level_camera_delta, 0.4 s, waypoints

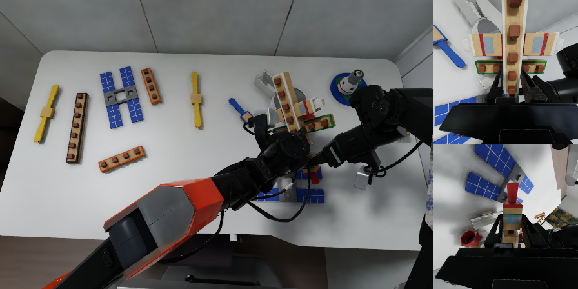R 234 596 156, -55 82 -15, -66 -53 -53, 31. L 195 566 224, 56 44 71, 67 -74 -7, 31. Camera 690, 0 95 32, 100 0 0

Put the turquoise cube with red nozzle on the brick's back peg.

R498502502499500500469 L500501500500500500469
